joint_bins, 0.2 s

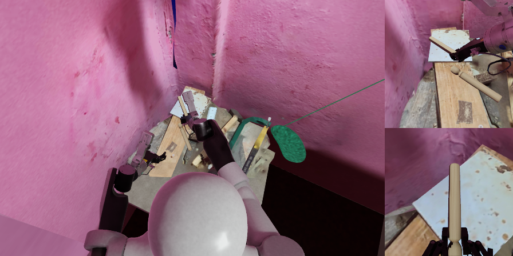R joints 52 -9 -36 -37 28 39 -9, 663 55 63, 66 28 -70, 39 -92 0, 19. L joints 6 15 3 -121 0 60 -23, 443 174 124, 72 -30 -63, -39 -92 0, 69. Camera -32 15 1273, 46 1 -89, 6 -100 2

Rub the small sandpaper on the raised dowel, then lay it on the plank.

128 128 128 129 128 127 129 0 131 128 127 126 128 125 129 255
